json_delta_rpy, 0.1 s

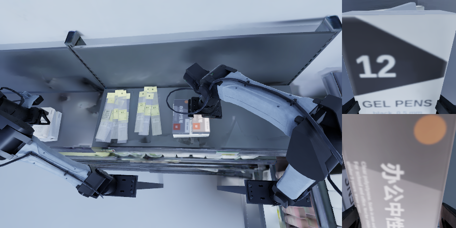R 265 -47 86, -2 12 -99, -1 -99 -12, 72. L 243 663 59, -1 -1 -100, 3 -100 1, 62. Camera 11 -2 710, 38 11 -92, 4 -99 -10

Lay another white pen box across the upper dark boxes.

{"right": {"position": {"x": 1.2, "y": 1.0, "z": 17.7}, "rotation": {"roll": 0.2, "pitch": -0.1, "yaw": 0.0}, "grip": 0.75}, "left": {"position": {"x": -1.4, "y": -2.2, "z": 3.1}, "rotation": {"roll": -0.7, "pitch": 0.4, "yaw": 0.0}, "grip": 0.30}}
